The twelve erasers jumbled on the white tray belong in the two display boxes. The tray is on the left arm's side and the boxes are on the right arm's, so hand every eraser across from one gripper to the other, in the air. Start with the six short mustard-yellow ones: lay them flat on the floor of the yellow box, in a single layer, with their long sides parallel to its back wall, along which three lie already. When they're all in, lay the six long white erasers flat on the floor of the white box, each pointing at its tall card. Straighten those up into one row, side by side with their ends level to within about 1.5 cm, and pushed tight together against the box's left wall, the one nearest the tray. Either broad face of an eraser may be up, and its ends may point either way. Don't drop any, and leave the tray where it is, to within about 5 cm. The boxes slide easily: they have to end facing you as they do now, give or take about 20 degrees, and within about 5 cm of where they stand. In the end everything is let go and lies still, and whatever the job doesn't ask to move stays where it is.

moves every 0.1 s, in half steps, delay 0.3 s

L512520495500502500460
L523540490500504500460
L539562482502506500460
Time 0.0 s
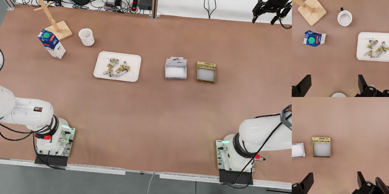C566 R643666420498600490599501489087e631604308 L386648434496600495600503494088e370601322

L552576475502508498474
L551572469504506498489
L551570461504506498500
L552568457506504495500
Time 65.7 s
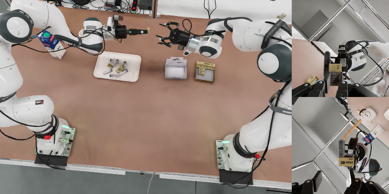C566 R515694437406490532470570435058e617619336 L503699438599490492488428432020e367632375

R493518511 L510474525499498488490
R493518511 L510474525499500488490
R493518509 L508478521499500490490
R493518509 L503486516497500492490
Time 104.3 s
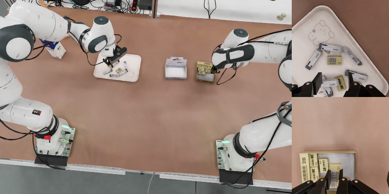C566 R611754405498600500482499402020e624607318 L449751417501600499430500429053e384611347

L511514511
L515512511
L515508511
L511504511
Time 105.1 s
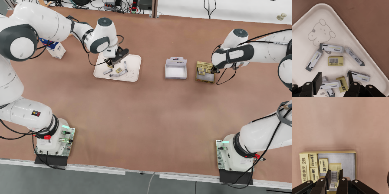C566 R611754405498600499482499402020e624607318 L451753418499600500429499430053e386613349

L498498496
L498498496
L498498496
L498498496
L498498496
L498498496
L498498496
R500516498500500504490 L507526489500502498500
R498528496501502508490 L516548482
R498538496503502510490 L522564478
R498550496503500508490 L523570484
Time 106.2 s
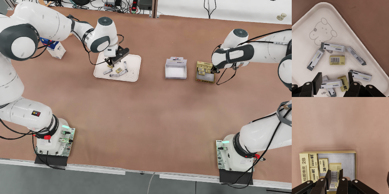C566 R611754405498600499482499402020e624608319 L451753419498600500429499430053e386614350

R499554494503500506490 L517566492
R499544492 L510550501
R497536492 L507540507
R497526494 L507532509
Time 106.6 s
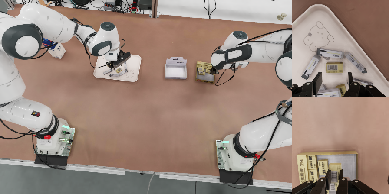C566 R611760405497600500481499402020e623609322 L453761415498600499428498431053e388616353

R498516496 L509526509
R498514496 L509522507
R498516496 L509520507
R498520496 L509520507
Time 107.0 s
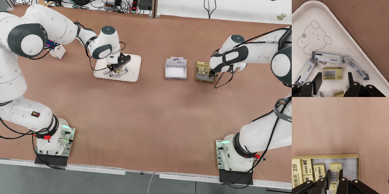C566 R611765405497600500481499402020e623611326 L452766415498600499428498431053e389618356

R498522496 L509520507
R498522496 L509520507
R498516498 L509518507
R498510498 L509514507
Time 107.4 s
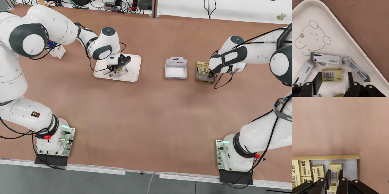C566 R611767405497600500481499402020e623612327 L452767415498600499428498431053e389619357

R498504500 L509512507
L509512507
L507512505
L504508504
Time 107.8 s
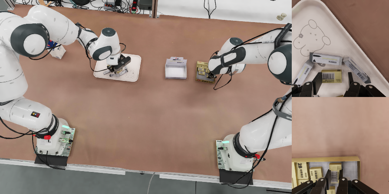C566 R611769404497600500481499402020e623613329 L453768415498600499428498431053e389619357

L504504504
L502498504
R500502496 L502496504
R499502494 L500496504
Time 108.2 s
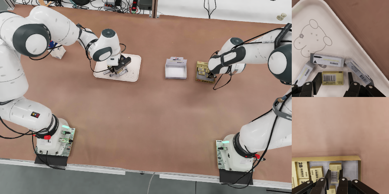C566 R611768405495600500481499402020e623613329 L453770415499600500428499430053e390620358

R499502494
R499500494
R500500496
R500500496
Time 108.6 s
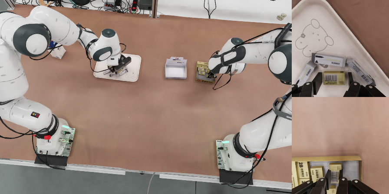C566 R610769405495600501481499402020e623613329 L454769416500600500428500430053e390620358

R502500504 L498500498500500500460
R503500512 L498500498500500500460
R503500512 L498500498500500500460
R503500512 L498500498500500500461
